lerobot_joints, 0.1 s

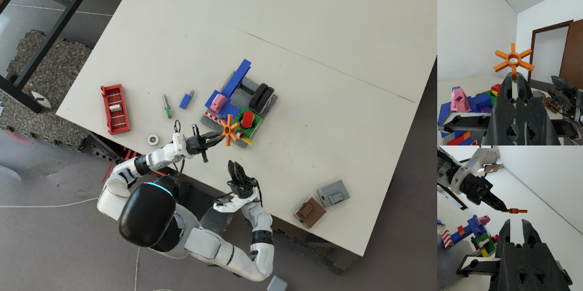R joints 0 -62 22 -11 -26 -43 -45, 243 -122 242, 53 63 57, -7 -64 77, 24. L joints -28 21 -36 -16 -38 -5 -3, 303 -52 260, 56 -70 44, -80 -60 8, 9. Camera 27 -169 1398, 21 9 -97, 41 -91 0
{"right_j1.pos": -0.2, "right_j2.pos": -62.3, "right_j3.pos": 21.5, "right_j4.pos": -11.0, "right_j5.pos": -26.2, "right_j6.pos": -43.4, "right_j7.pos": -45.3, "right_grip.pos": 28, "left_j1.pos": -28.0, "left_j2.pos": 20.7, "left_j3.pos": -35.6, "left_j4.pos": -16.1, "left_j5.pos": -37.8, "left_j6.pos": -5.5, "left_j7.pos": -2.9, "left_grip.pos": 10}

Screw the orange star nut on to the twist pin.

{"right_j1.pos": -1.2, "right_j2.pos": -62.0, "right_j3.pos": 21.9, "right_j4.pos": -12.2, "right_j5.pos": -25.0, "right_j6.pos": -41.7, "right_j7.pos": -43.7, "right_grip.pos": 28, "left_j1.pos": -28.1, "left_j2.pos": 20.5, "left_j3.pos": -35.5, "left_j4.pos": -15.8, "left_j5.pos": -38.2, "left_j6.pos": -5.7, "left_j7.pos": -3.2, "left_grip.pos": 0}
